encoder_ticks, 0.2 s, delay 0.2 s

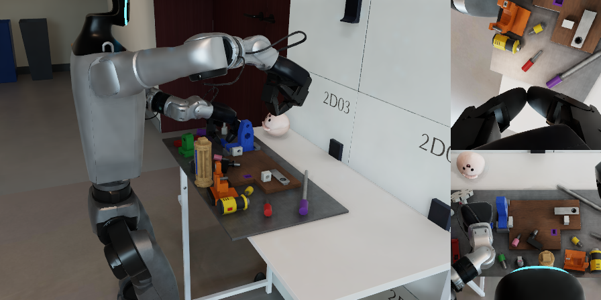R joints -99 -69 92 -14 8 49 35, 331 -163 221, -23 -7 -97, 94 26 -24, 0, tips -13 83 122, -12 91 121, -50 44 58. L joints -31 33 -53 3 50 61 -19, 334 166 33, 1 4 -100, 100 0 1, 16, tips 7 72 122, 10 96 128, 46 41 54. Camera -90 -920 514, 34 85 -40, 93 -37 1
918,1259,3090,1887,2133,2600,2451,0,-13,83,122,-12,91,121,-50,44,58,1696,2427,1442,2080,2619,2737,1835,16,7,72,122,10,96,128,46,41,54

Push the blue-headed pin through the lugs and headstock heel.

918,1259,3090,1887,2133,2600,2451,0,-13,84,121,-12,92,121,-50,44,58,1679,2416,1415,2085,2644,2773,1806,0,7,72,122,10,96,128,46,41,54
